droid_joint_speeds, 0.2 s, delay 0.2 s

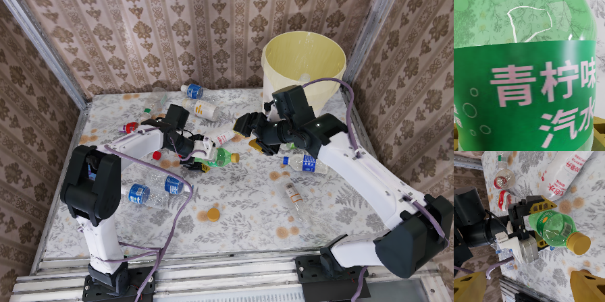R joints 25 78 73 -39 -23 57, 310 -78 265, 41 65 -64, -17 -64 -75, 63. L joints -28 113 80 -37 36 82, 353 33 92, 0 -66 -75, -92 30 -26, 58. Camera -117 -11 860, 54 -2 -84, -7 -100 -2

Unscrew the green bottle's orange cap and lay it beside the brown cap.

[0.04, 0.11, 0.04, 0.01, 0.00, 1.24, 0.32, 0.21, -0.11, -0.42, 0.69, 0.35, -0.37, 0.81]
